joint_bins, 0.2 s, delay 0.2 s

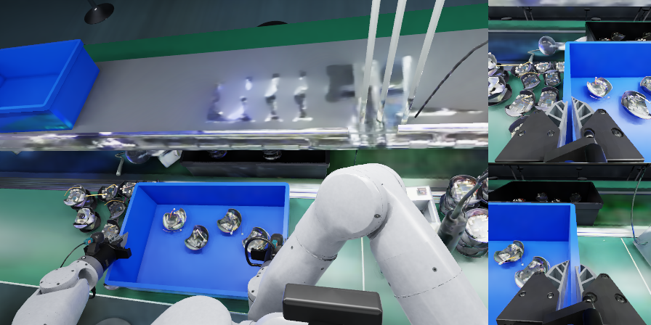R joints 17 -119 -35 -110 156 -59 -81, 285 125 123, 77 -1 -64, -1 -100 1, 5. L joints 31 28 17 -91 -87 -10 -26, 256 605 126, 77 1 -64, 2 -100 1, 4. Camera 7 0 987, 49 26 -83, 14 -97 -22

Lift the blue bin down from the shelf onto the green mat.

128 128 128 128 128 128 128 0 128 128 128 128 128 128 128 0
